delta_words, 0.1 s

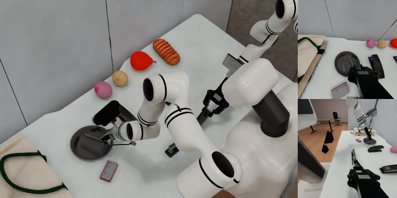R 210 1338 896, -57 65 -51, -67 0 74, 28. L -144 1360 815, -38 81 44, 70 -6 71, 24. Camera 1426, 0 82 58, 100 0 0

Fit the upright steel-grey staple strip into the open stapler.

R right 0 tipaway 0 close 4 L left 21 down 3 away 6 tipnear 2 ccw 9 close 1
